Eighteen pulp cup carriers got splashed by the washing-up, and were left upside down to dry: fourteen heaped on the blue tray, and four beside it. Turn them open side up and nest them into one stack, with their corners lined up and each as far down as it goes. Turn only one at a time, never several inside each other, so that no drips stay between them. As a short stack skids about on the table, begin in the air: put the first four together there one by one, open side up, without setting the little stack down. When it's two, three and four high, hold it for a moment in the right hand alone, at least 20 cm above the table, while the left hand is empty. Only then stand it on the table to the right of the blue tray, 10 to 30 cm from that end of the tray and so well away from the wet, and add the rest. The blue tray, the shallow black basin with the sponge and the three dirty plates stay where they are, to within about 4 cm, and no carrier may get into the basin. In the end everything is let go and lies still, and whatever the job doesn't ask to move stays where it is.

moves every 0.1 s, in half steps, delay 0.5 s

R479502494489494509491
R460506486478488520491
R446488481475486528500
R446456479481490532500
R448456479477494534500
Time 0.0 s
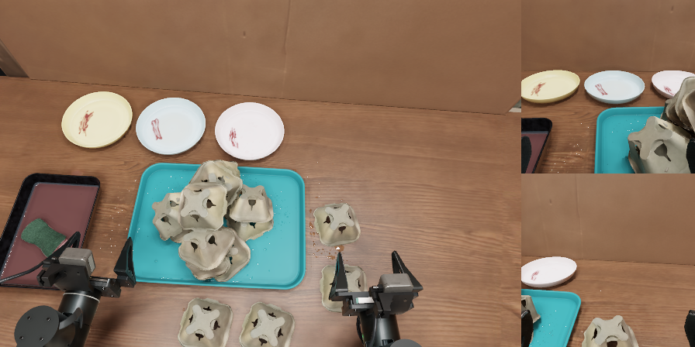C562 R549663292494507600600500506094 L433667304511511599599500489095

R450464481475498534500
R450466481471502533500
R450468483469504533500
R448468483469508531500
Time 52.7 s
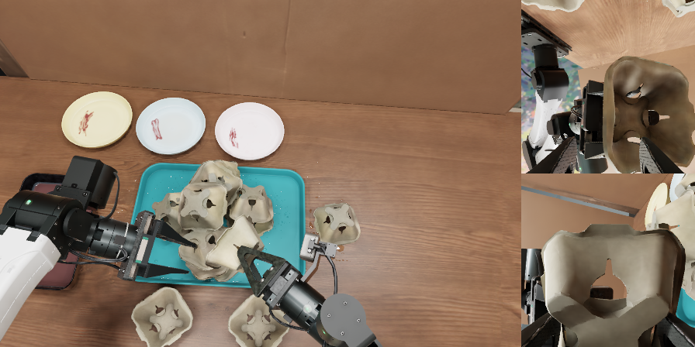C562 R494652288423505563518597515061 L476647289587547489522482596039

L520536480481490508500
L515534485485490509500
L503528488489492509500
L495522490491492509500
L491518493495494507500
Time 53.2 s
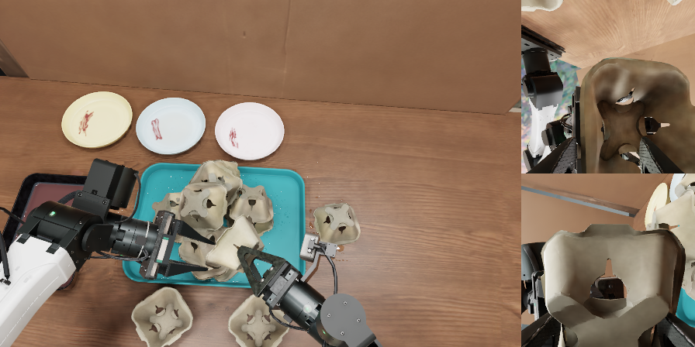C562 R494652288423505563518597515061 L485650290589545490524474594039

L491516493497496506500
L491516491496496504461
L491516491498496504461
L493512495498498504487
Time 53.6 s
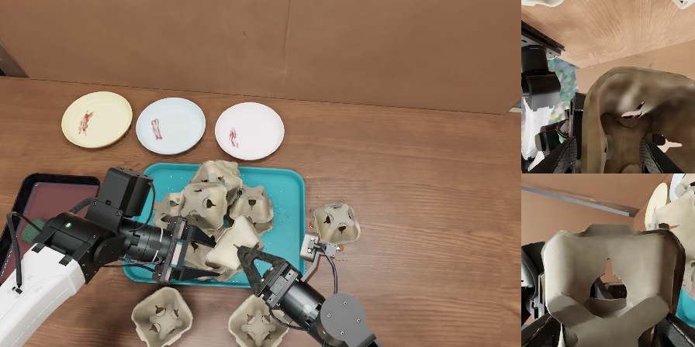C562 R494652288423505563518597515061 L488652290588546489522480595039

L494510499498498504493
L496510500500500504493
L496510498500500504493
L496510500
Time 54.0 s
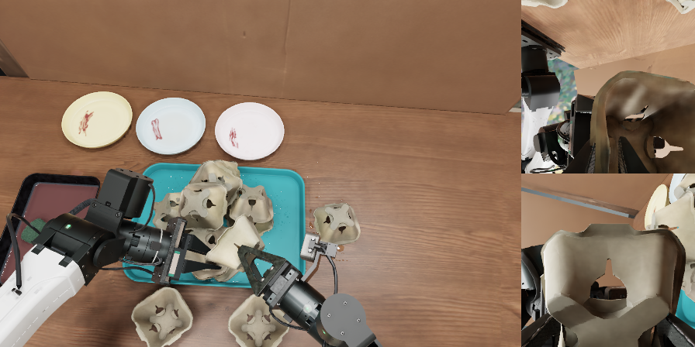C562 R494652289423505564519597515061 L487653289588546490521481596008

L496510500
R519500488498500500526 L496508500
R538500476494500499526 L498508500
R557508491480502500521 L488494503510504503493
R563522510466502501500 L482472506520510498493
R559528525456500502500 L484452503536516497493
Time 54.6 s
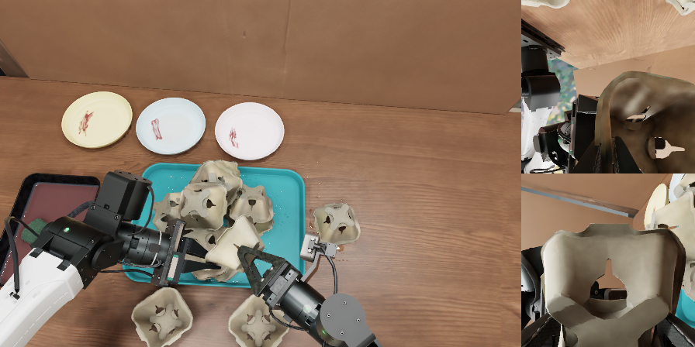C562 R494652289423505563519597515061 L487653289588546490520482596008

R549530526454496502500 L491432507552520495493
R545532528452492504500 L492426499556522495493
R543534530454492504500 L491422495558524497493
R543534530456492502500 L493424495558524497493
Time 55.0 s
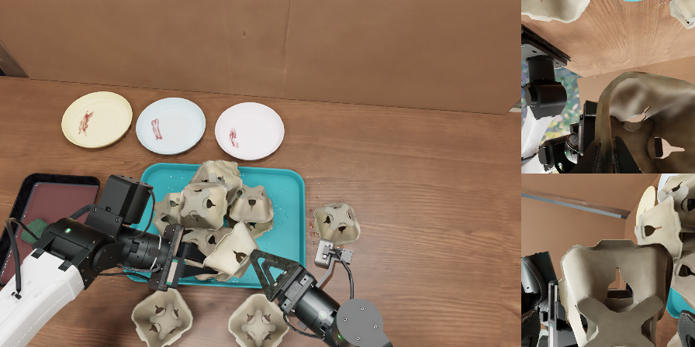C562 R504653288426513566522598504085 L484657286585552488523484596008

R543530532460492502500 L495426494560524496493
R548528536462494500500 L495428490558524497493
R550528540464494499500 L495428486556524499493
R552530541464496499500 L495426484556526499493
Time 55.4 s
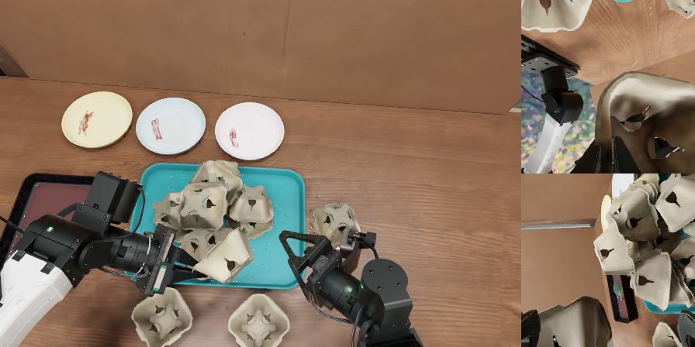C562 R514659294429533563521594474085 L482650284582556490533465588008

R552532543466496497500 L497428484556526499493
R554532545466498497500 L497428486558526499493
R556536545466498497500 L497428484556526499493
R561540547463500495500 L494428482556526499493
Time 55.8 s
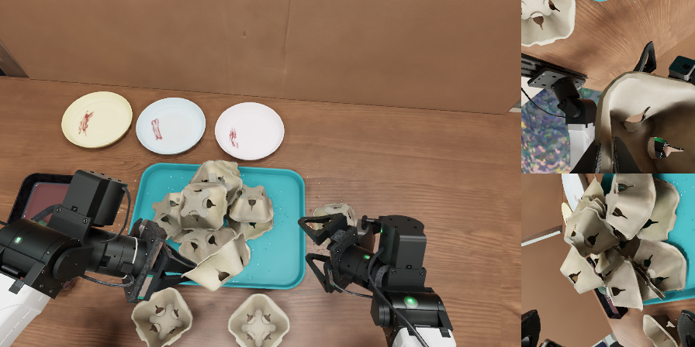C562 R523664301430551550520581446085 L479643281580559496544446572008

R565544546461500494500 L494428482556526499493
R567546546459502492500 L494428480556526499493
R570550544459502492500 L494428480554526501493
R570554542457502492500 L494430480554526501493
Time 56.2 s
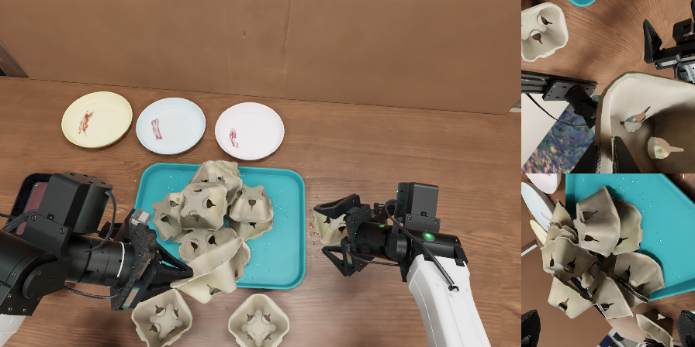C562 R532668308430562536520565426085 L478635278578562501553432550008

R570556542457504492500 L494430480554526501493
R568560540455504490500 L494432478554524501493
R568562538453504490500 L494430478554524499493
R549572528457504492500 L492432479552524499493
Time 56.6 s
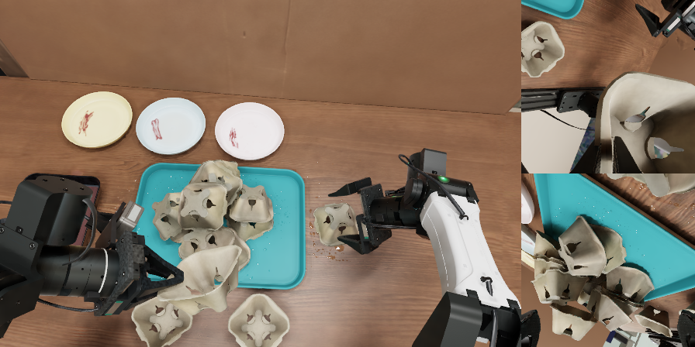C562 R541673317432570520520544412085 L476628274577563507560424525008

R532580517465504493500 L492436481548522500493
R516568502469504495500 L497446484540520498493
R510546495478504496500 L497448484538518498493
R507528491486506497500 L496448482536518499493
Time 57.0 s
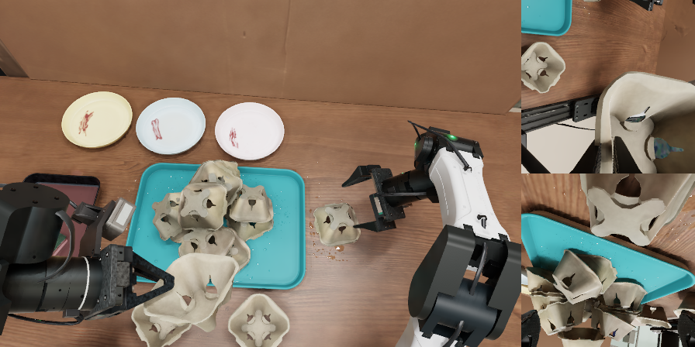C562 R550678326434575502519519404085 L474621271576563514564423498008

R505520489488504499500 L496448482536518499493
R503518490488504499500 L499456484528512497493
R503518490490504499500 L499460486524512496493
R503518490490504501500 L499462488522510496493
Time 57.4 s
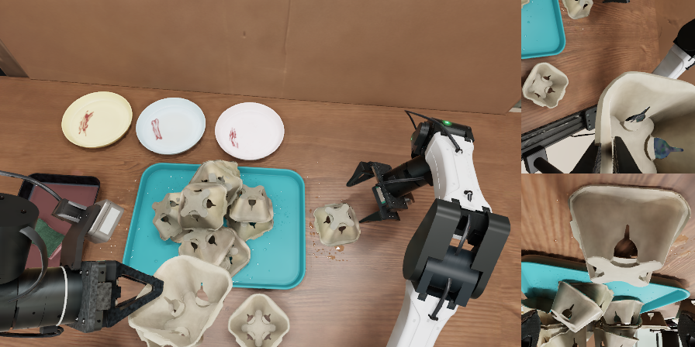C562 R554687330436576493519507402085 L472616268576562519565427477008

R503518490490502501500 L499458486522510496493
R501516490492502501500 L499458486522510496493
R501512492494502501500 L499460486522510496493
R500504496 L499464488520510494493
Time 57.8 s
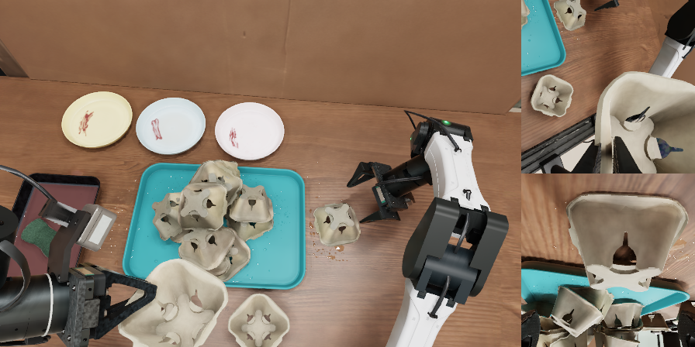C562 R554687330436577493519506402085 L471612266576561522564433463008

R500502496 L499468488514508495493
R500502496 L501472490509506493493
R498502496 L503472492507504491493
L503474494505502491493
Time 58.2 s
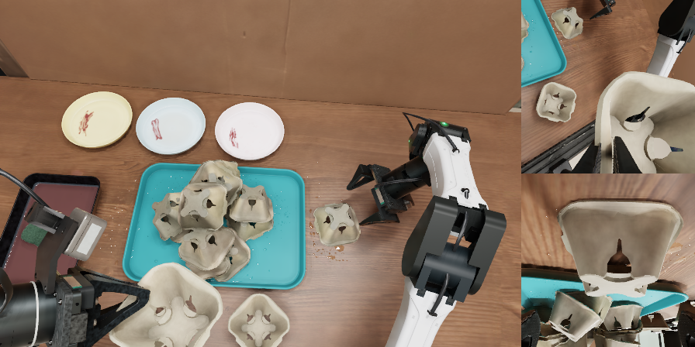C562 R554689329436577491518503402085 L470609265577559525563437455008

L503474494505502491493
L503476494505502493493
L504484496503502494493
L504490496
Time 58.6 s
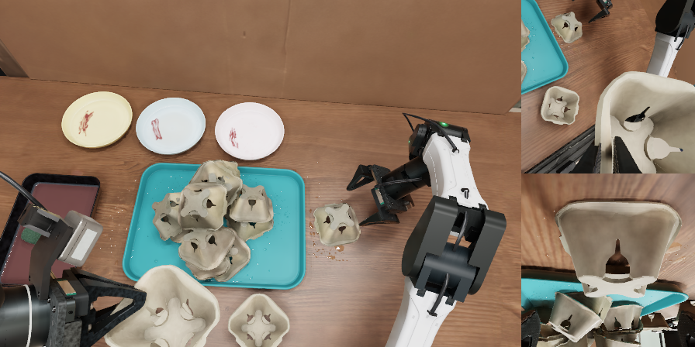C562 R554689329436576490518502402085 L470609264577559525563440451008

L504496498
hold
hold
hold
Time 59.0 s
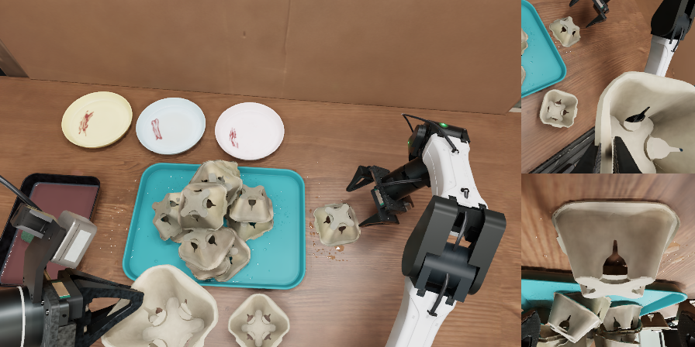C562 R554689328436576490518502402085 L470606264578557527561440449008

hold
R489522495
R479544488502504500500
R473540486
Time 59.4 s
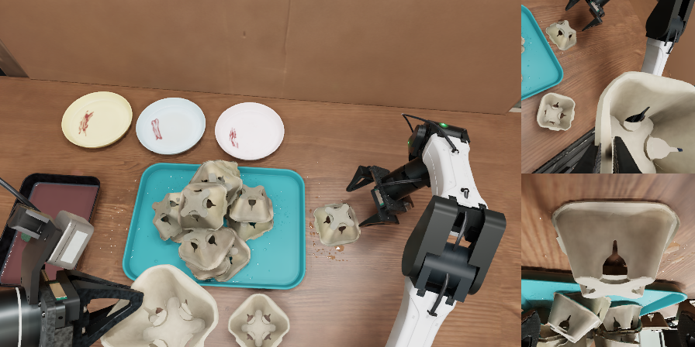C562 R554689328436576490518502402085 L470606263579556527560439449008

R467516491
R469492507506502501500
R473486511508500501500
R481478510508500501500
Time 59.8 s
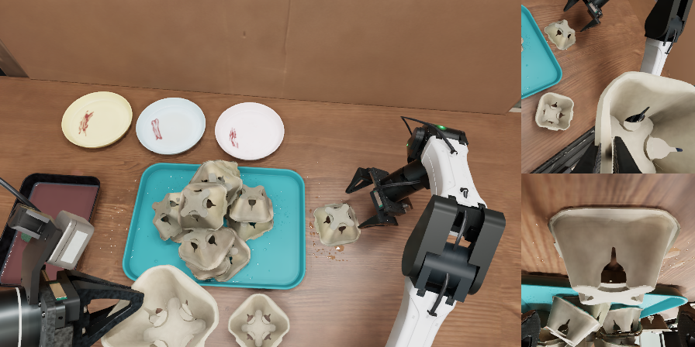C562 R554695328436577491517502401085 L470605263579555526560439449008

R487474511510500501500
R491472511510500501500
R491472511510500499500
R491470511510500499500
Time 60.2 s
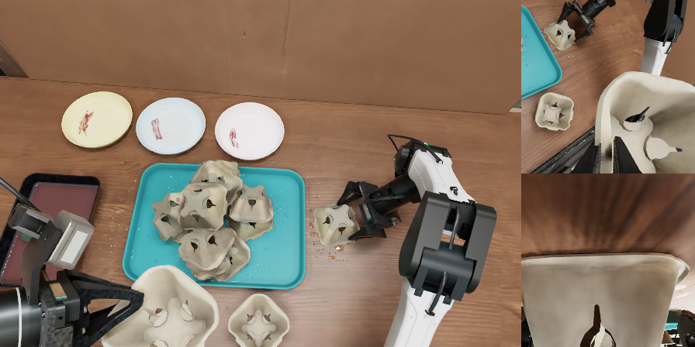C562 R550702325436576489515498401086 L470605263579555526560439449008

R491470511510500499500
R493474513508500499494
R495484509506500501494
R498496504502500502487
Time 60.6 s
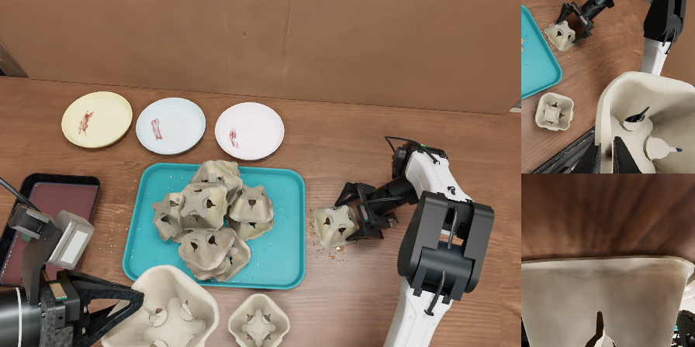C562 R549702325436576489515498401086 L470605263579555526560439449008

R500498504502500502487
R500498502502500500487
R500500502502500500487
R500500502500500500487
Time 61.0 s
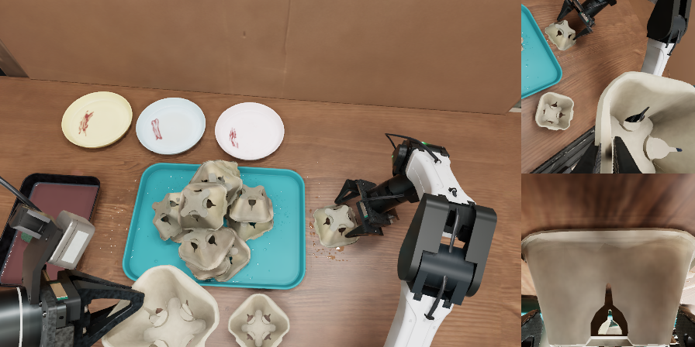C562 R548699326436576492515502401080 L470606263579556526560439449008

R500500500500500500487
R500500502500500500494
R500500500500500500494
R500500502500500500494
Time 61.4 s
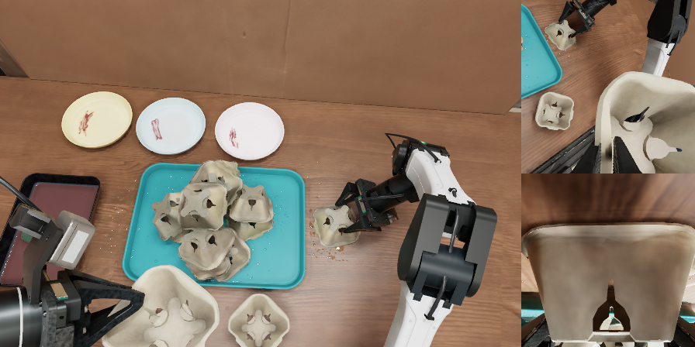C562 R548699326436576492515502401061 L470606263579556526560439449008

R500500500500500500504
R500478500
R500456500
R500424502
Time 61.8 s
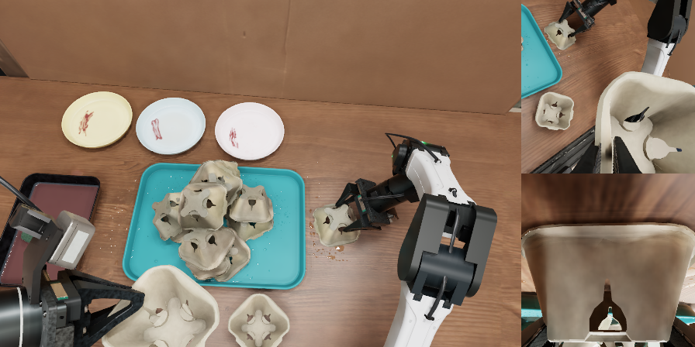C562 R548699326436576492515502401060 L470606263579556526560439449008

R503400510506500497500
R505422512508498497500
R505458510508498497500
R502490504
hold
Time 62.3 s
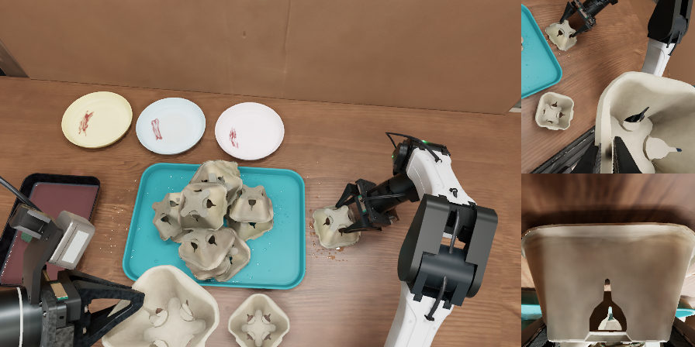C562 R548695325435575490515499401060 L470606263579556526560439449008

hold
R497480494512494497500
R493462491524490494500
R486452481537484490500
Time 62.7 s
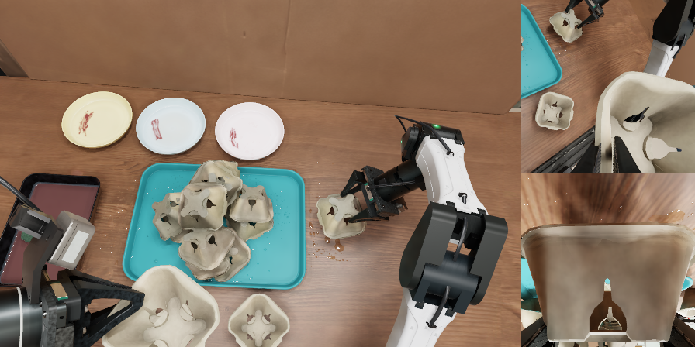C562 R548685326436576493515503401060 L470606263579556526560439449008

R481454474543480488500
R479466468541476488500
R479476464539476488500
R481480464539476486500
R481480464539476486500
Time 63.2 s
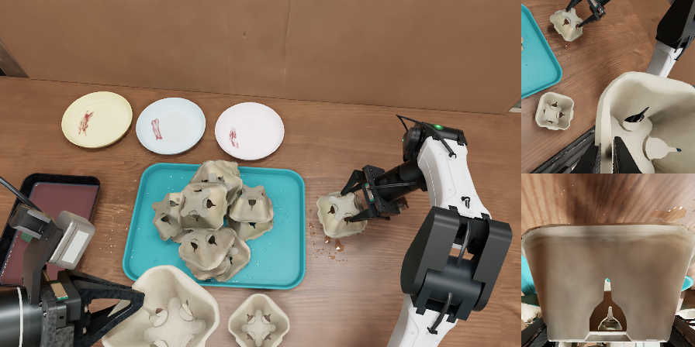C562 R547680325438578499517513402060 L470606263579556526560439449008

R483478465541476486500
R483480465541478486500
R481482466541478486500
R479482466541478486500
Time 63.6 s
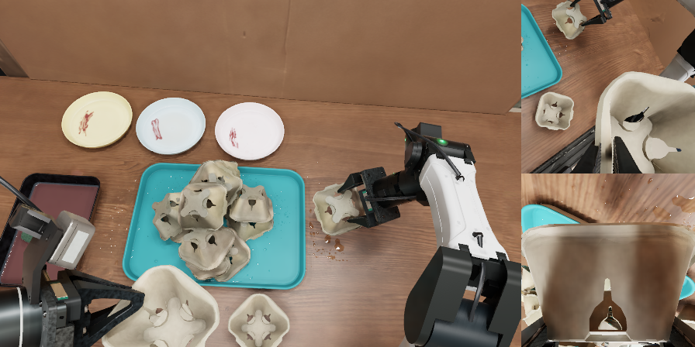C562 R543673321442580514528537411060 L470606263579556526560439449008

R479484466541478486500
R479484466541478488500
R479484468539478488500
R477482468539478488500
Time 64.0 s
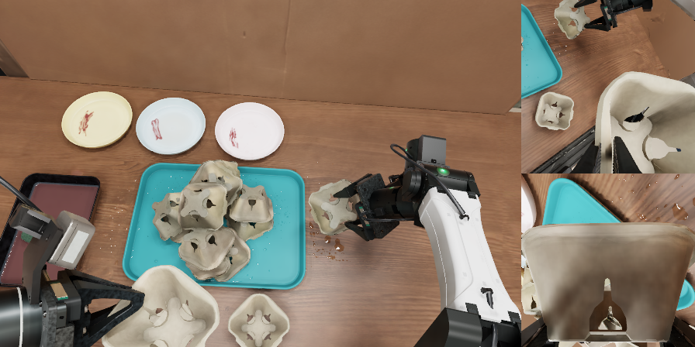C562 R540668316445578529540556427060 L470606263579556526560439449008

R475482468541478490500
R475482468541480490500
R475484468541480490500
R473484468541480490500
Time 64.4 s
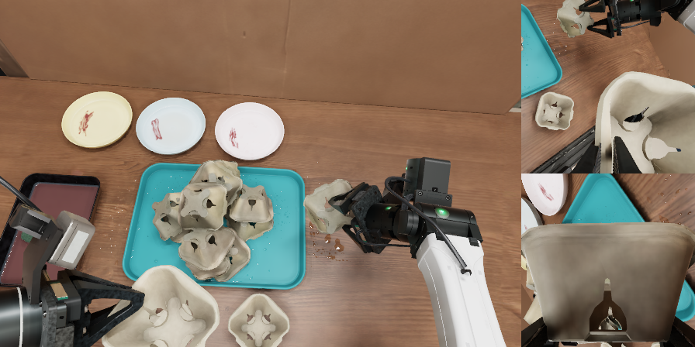C562 R537663311446572544550569448060 L470606263579556526560439449008

R473486468541480492500
R473486470541482492500
R473488470539482492500
R473488468539482492500
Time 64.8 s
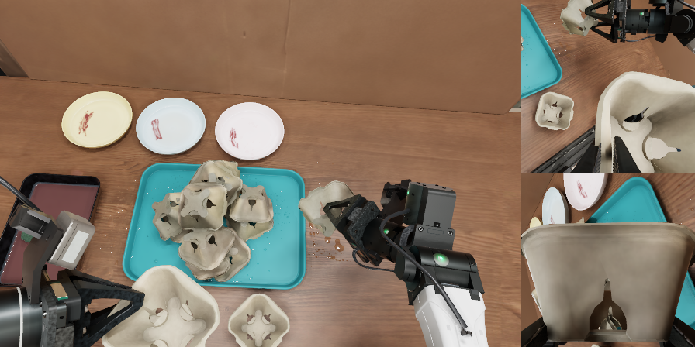C562 R534657306446562557558577473060 L470606263579556526560439449008

R475488470539484492500
R475488470539484492500
R475490472539486492500
R473490472539486492500
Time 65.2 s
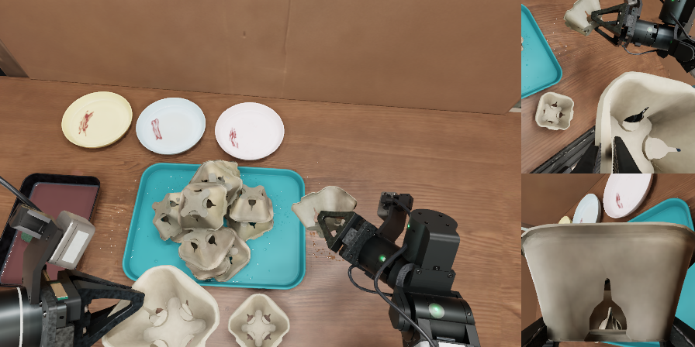C562 R530652302443546568563578500060 L470606263579556526560439449008

R475492472538488494500
R475492474538488494500
R478492476538490496500
R478492476538492496500
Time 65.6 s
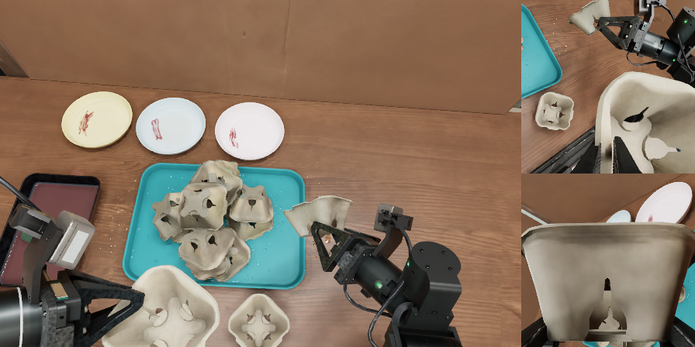C562 R527646297439528574565572526060 L470606263579556526560439449008

R478494478538492496500
R480496480536496499500
R482496482536498499500
R485494485536500501500
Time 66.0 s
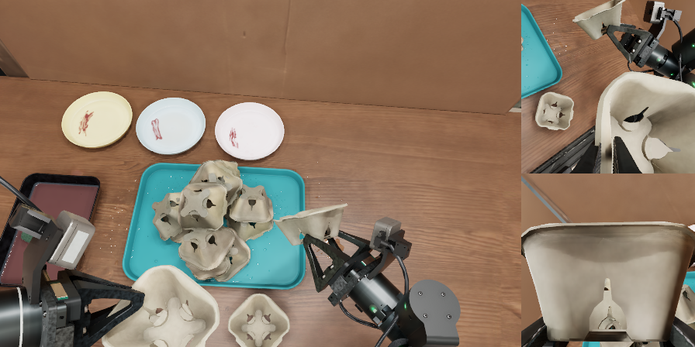C562 R522640292434507575563559551060 L470606263579556526560439449008

R487492489538504502500
R487492491536504503500
R489494495535506505500
R490498501533508505500
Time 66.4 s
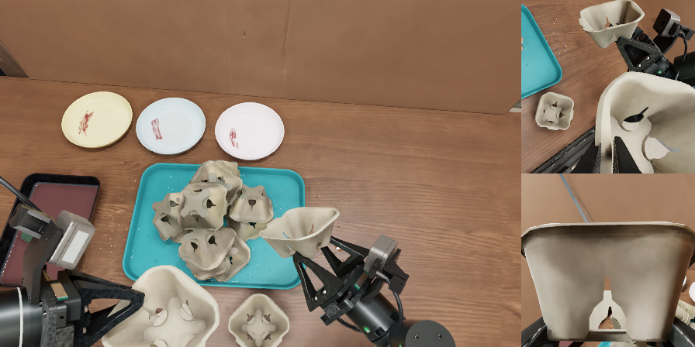C562 R517634287428487568558541570060 L470606263579556526560439449008

R488500503531510507500
R486500505529510507500
R487488511527512508500 L519482514496500500493
R488478517523512508500 L541466530494498501493
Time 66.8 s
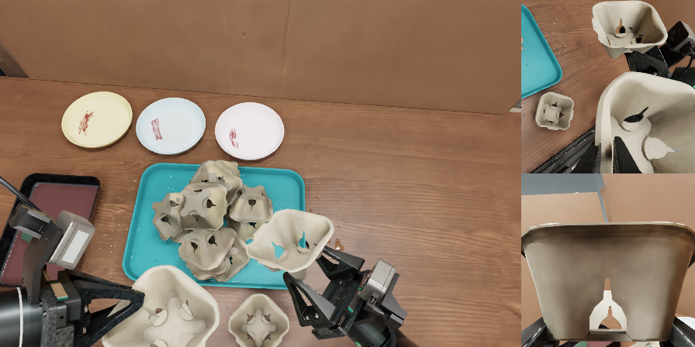C562 R513626281425464556553519583060 L470606263579556526560439449008

R496488522511512505500 L544462538494496501493
R502494524502512504500 L534474537496492500493
R508492517500510504500 L519476526498490500493
R505492516500510504500 L512476519500492498493
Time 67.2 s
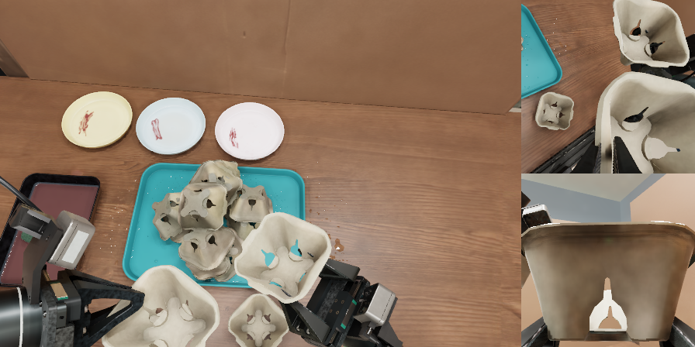C562 R509620277427447543551500586060 L471605263579556525560439448008

R505492514500508504500 L507474513502494498493
R505492514500508504500 L507478511
R505496514500506502500 L509482513
R503496508 L509484511
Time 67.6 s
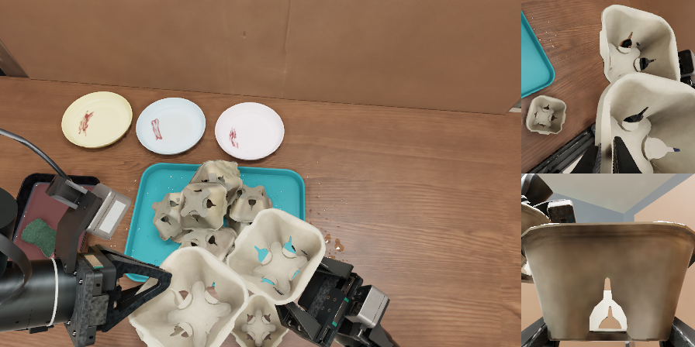C562 R508620278428445542552496585060 L478602269578559522561437452008

R502498504 L505488508
L500490504
L496492502
L496492502
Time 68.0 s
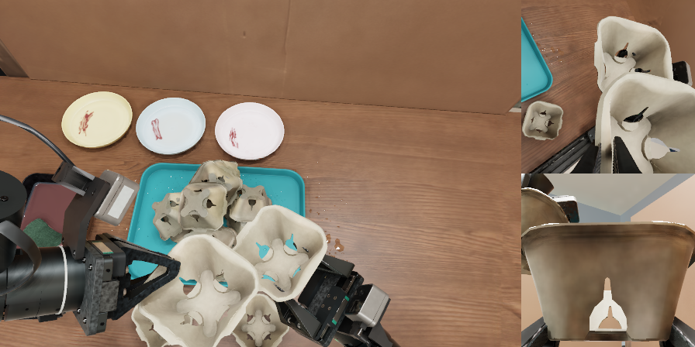C562 R508619280429444543554496584060 L480599271578558523561437452008

L496492502
L496494502
L498496502
hold
